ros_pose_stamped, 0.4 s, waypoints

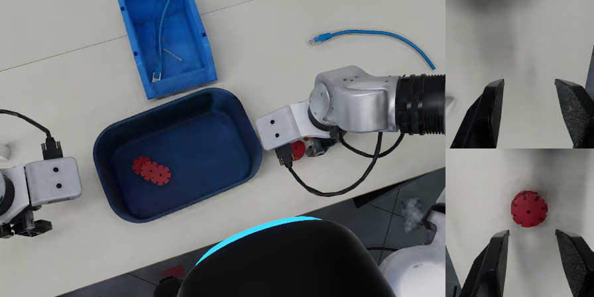R 237 -169 41, 0 6 -100, 100 -4 0, 40. L 245 224 103, -2 -13 -99, -100 4 1, 44. Camera 75 26 693, 28 -10 -96, -32 -95 0
right_pose: {position: {x: 0.2370, y: -0.1686, z: 0.0414}, orientation: {x: -0.721, y: -0.693, z: -0.021, w: 0.021}}
right_gripper: {position: 0.0405}
left_pose: {position: {x: 0.2447, y: 0.2242, z: 0.1030}, orientation: {x: 0.692, y: -0.719, z: 0.041, w: 0.050}}
left_gripper: {position: 0.0444}

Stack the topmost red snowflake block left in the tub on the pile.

right_pose: {position: {x: 0.2206, y: -0.2749, z: 0.0649}, orientation: {x: -0.807, y: -0.589, z: -0.032, w: 0.028}}
right_gripper: {position: 0.0402}
left_pose: {position: {x: 0.2618, y: 0.1040, z: 0.0834}, orientation: {x: 0.520, y: -0.852, z: 0.030, w: 0.056}}
left_gripper: {position: 0.0450}
